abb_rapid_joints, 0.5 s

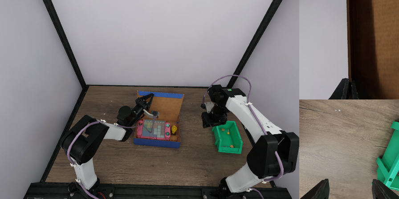R joints 8 92 82 -75 0 -4, 295 -263 155, 7 1 -100, 20 -98 0, 42. L joints -31 103 44 75 9 97, 408 37 252, 74 -62 25, 31 -1 -95, 3. Camera -130 48 804, 68 0 -73, 2 -100 1
T_ROB_R: MoveAbsJ [7.7,91.5,82.0,-75.5,-0.3,-4.3], vmax, fine, tool0;
T_ROB_R: g_MoveTo 42.2;
T_ROB_L: MoveAbsJ [-30.7,103.5,43.7,75.2,9.2,97.1], vmax, fine, tool0;
T_ROB_L: g_MoveTo 2.7;

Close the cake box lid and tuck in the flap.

T_ROB_R: g_MoveTo 41.9;
T_ROB_L: MoveAbsJ [-28.9,106.3,48.0,73.5,10.9,97.1], vmax, fine, tool0;
T_ROB_L: g_MoveTo 0.0;
